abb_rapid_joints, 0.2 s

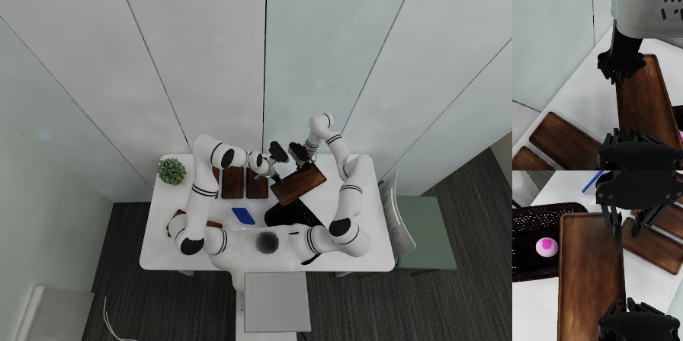R joints 68 89 -105 -50 -110 -101 86, 394 -171 196, -10 15 -98, 86 51 -1, 6. L joints -134 -81 29 -94 -17 -11 44, 334 -68 228, 21 -36 -91, -86 -50 0, 16. Camera -186 23 1305, 46 1 -89, -1 -100 -2
T_ROB_R: MoveAbsJ [68.2,88.6,-105.0,-49.7,-110.3,-101.2,86.4], vmax, fine, tool0;
T_ROB_R: g_MoveTo 5.9;
T_ROB_L: MoveAbsJ [-134.1,-81.2,29.1,-93.8,-16.7,-11.1,43.6], vmax, fine, tool0;
T_ROB_L: g_MoveTo 16.5;

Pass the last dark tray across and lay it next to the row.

T_ROB_R: g_MoveTo 0.0;
T_ROB_L: MoveAbsJ [-133.3,-81.7,28.7,-93.9,-16.7,-9.8,44.1], vmax, fine, tool0;
T_ROB_L: g_MoveTo 17.7;
